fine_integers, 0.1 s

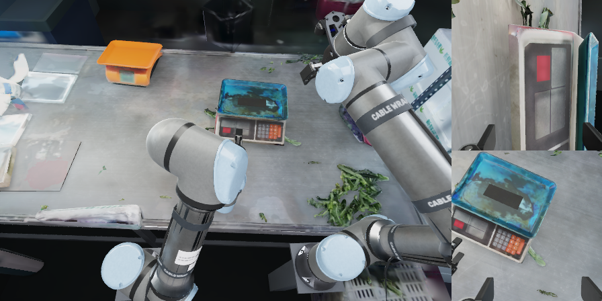R 482 -276 434, 39 4 -92, 28 -96 7, 88. L 500 -52 81, 87 -13 -48, 47 -7 88, 88. Camera -104 41 935, 54 -4 -84, -4 -100 2
48182,-27646,43350,30333,4484,6215,8760,49992,-5206,8143,16593,14273,8551,8760

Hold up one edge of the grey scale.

56474,-19611,40906,29767,7948,4734,8760,49992,-5206,8144,16585,14271,8551,8760
